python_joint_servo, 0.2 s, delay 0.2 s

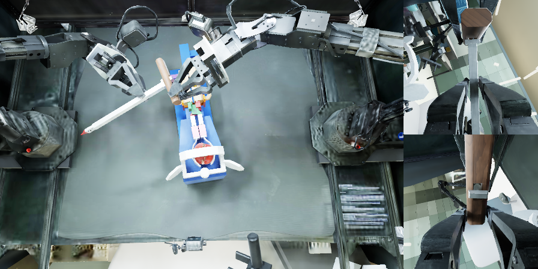R joints -22 -3 16 80 48 0, 11 27 327, -46 84 -29, 9 -28 -96, 24. L joints 38 -2 42 -105 90 53, 18 101 305, -67 -71 21, -3 31 95, 11. Camera -198 -18 812, 25 -1 -97, -2 -100 1
right.servo_j([-0.379, -0.055, 0.273, 1.394, 0.832, 0.006])
right.gripper.move(0.024)
left.servo_j([0.662, -0.032, 0.728, -1.830, 1.563, 0.927])
left.gripper.move(0.011)

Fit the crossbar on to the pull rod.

right.servo_j([-0.376, -0.043, 0.269, 1.391, 0.825, 0.001])
right.gripper.move(0.000)
left.servo_j([0.654, -0.040, 0.723, -1.874, 1.551, 0.929])
left.gripper.move(0.036)
